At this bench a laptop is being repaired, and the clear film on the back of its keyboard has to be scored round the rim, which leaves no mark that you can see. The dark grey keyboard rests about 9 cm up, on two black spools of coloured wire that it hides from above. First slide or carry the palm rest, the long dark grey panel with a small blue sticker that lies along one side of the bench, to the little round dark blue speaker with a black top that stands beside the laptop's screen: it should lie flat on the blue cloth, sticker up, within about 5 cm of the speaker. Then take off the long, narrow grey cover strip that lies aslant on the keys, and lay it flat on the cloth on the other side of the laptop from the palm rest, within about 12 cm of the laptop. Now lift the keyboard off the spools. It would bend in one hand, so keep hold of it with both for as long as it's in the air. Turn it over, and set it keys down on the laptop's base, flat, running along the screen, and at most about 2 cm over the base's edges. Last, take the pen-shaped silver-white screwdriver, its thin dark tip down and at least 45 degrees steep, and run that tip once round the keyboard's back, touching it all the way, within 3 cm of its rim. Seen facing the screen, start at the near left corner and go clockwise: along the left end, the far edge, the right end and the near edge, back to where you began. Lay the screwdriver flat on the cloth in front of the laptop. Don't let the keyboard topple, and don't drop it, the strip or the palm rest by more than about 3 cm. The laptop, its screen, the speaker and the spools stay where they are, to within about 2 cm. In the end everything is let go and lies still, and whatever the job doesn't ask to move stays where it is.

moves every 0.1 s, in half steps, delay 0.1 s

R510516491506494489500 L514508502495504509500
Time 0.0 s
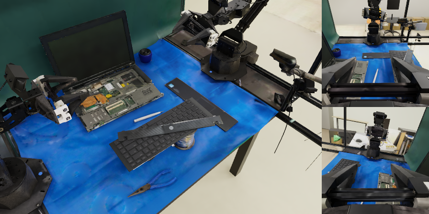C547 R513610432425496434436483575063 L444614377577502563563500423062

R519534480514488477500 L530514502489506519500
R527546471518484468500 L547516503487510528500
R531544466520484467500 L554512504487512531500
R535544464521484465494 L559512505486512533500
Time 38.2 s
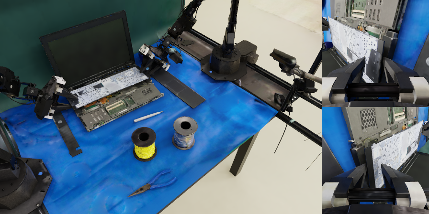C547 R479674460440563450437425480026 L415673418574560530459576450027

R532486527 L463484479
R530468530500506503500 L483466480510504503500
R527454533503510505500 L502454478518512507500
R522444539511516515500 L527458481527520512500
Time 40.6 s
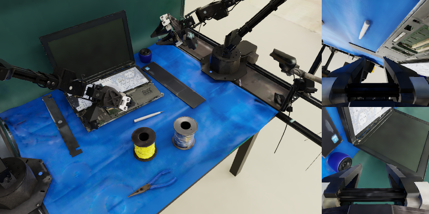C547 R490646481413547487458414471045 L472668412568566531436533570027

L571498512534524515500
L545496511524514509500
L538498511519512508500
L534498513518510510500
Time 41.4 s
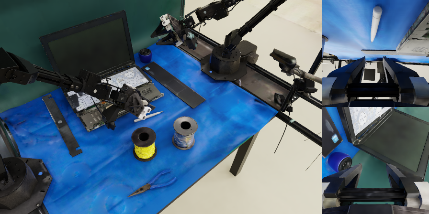C547 R490646481413547487458414471045 L489670411566567533450506587027

L511504509509504505500
L509504508507504504500
L509504510507502504500
L511502509507502504500
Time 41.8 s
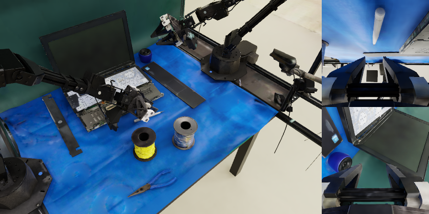C547 R490646481413548487458414471045 L492673411565568533452503588027

L507498511506502502500
L502494510
L498490514
L497490513
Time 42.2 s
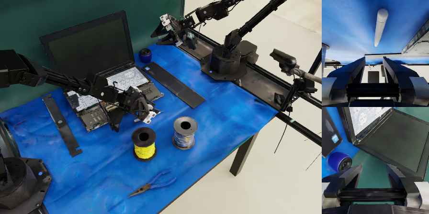C547 R490646481413548487458414471045 L493674410565569533453501588027

L497490513
L497490513
L499490510
L498494509
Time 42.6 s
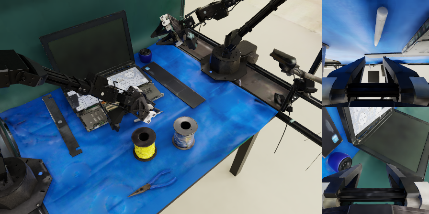C547 R490646481413548487458414471045 L493673411565568533454500589027

L496494507
L496496507
L498496506
L500496503
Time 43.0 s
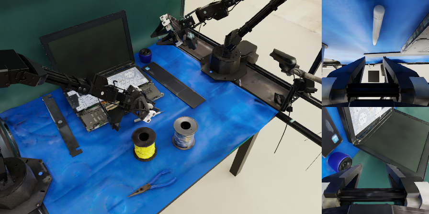C547 R490646481413548487458414471045 L493673412565568534453500589027

hold
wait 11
L500504500
L500512500499500502500
L503514500
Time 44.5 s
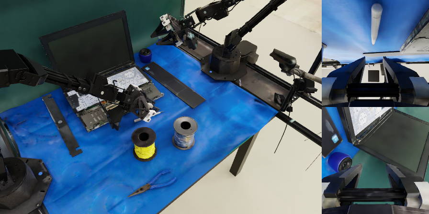C547 R490646481413547487458414471045 L493673412565568534454499589027

L503520500496500505500
L500528500495500506500
L498530499495500506500
L498532499498500506500
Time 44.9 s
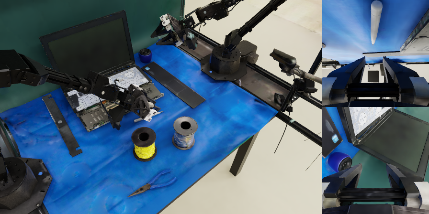C547 R490646481413548487458414471045 L493673412564569534453500588027

L498534499496500505500
L498534499496500505500
L498534499496500505500
L500534497495500506500
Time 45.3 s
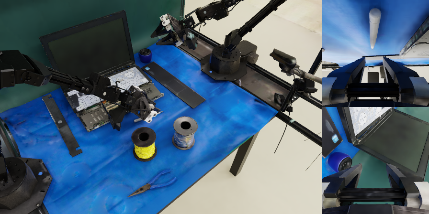C547 R490646481413548487458414471045 L494676413563570534453500588027

L498532496493500505500
L497532497496500505500
L495534496496500505500
L498532496496500505500
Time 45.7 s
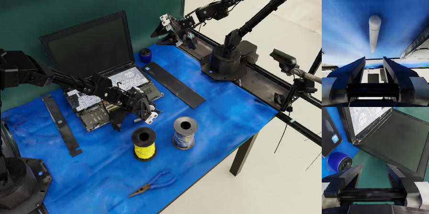C547 R490646481413548487458414471045 L494678413563571533453500588027

L498534496495500506500
L498534496495500506500
L495532496496500505500
L495532496496500505500
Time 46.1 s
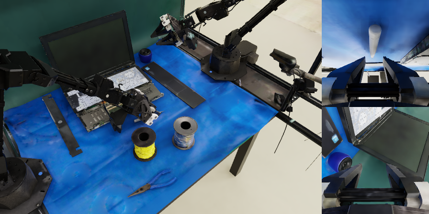C547 R490646481413548487458414471045 L494681413561572532453500588027

L497534495495500503500
L495534496493500505500
L498532496496500505500
L495536496495500506500
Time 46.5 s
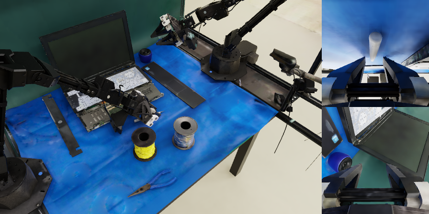C547 R490646481413548487458414471045 L494682413561572532453501588027

L500500500500500500500
L500500500
hold
hold
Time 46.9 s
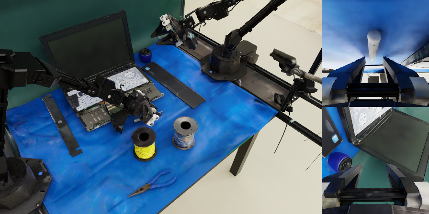C547 R490646481413548487458414471045 L495682414561572532453501588027

L498504496499500502472
L500504497500500500472
L498504499500500500486
L498504499499500502495
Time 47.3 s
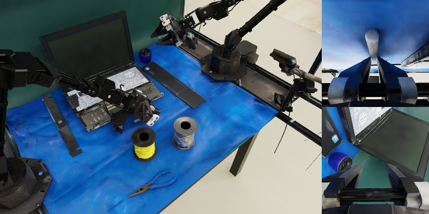C547 R490646481413548487458414471045 L495682414562572532453500588005

L497504497499500502495
L498504499500500500495
hold
L498504499
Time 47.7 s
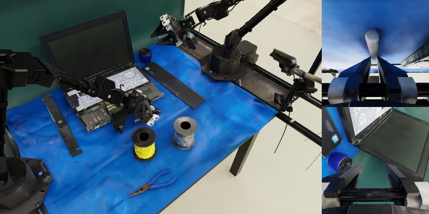C547 R490646481413548487458414471045 L495682414562572532453500588005

L497504497
L497504497
L497504497
L498504499
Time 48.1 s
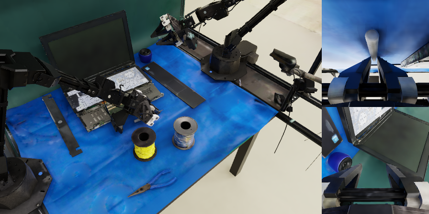C547 R490646481413548487458414471045 L495682414562572532453500588005

L498504499
hold
hold
hold
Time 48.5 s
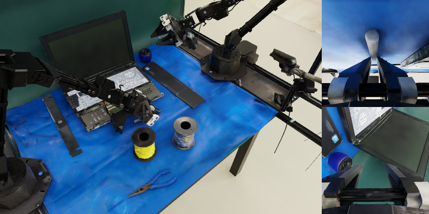C547 R490646481413548487458414471045 L495682414562572532453501588005

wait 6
L493482502495492496495
L488466505492482491495
L479458506488472490495
L477450512484466484495
L474452512483462483495
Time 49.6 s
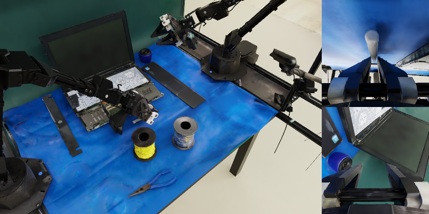C547 R490646481413548487458414471045 L492679413560572534441511580005

L473456514483462483495
L470462514483460483495
L470464514483460483495
L470466514481458482495
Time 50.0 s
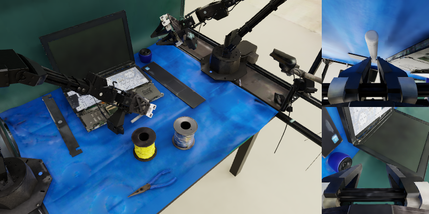C547 R490646481413548487458414471045 L487675414558572539426525563005

L471466513481458482495
L469468513481458482495
L469468513483458480495
L470468511483458480495
